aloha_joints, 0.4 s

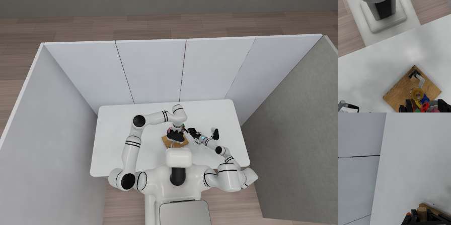R joints 2 99 -119 -85 80 19 44, 405 -148 91, 67 50 -55, -50 -24 -83, 16. L joints -109 -93 -32 -60 -106 83 -53, 304 -32 239, -1 -1 -100, 34 94 -1, 50. Camera -120 43 1356, 48 -3 -88, -4 -100 1
[-1.901, -1.624, -0.561, -1.055, -1.856, 1.445, -0.923, 0.81, 0.029, 1.729, -2.072, -1.476, 1.390, 0.330, 0.763, 0.26]

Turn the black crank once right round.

[-1.901, -1.624, -0.561, -1.055, -1.856, 1.445, -0.923, 0.80, 0.068, 1.809, -2.057, -1.301, 1.610, 0.331, 0.475, 0.12]
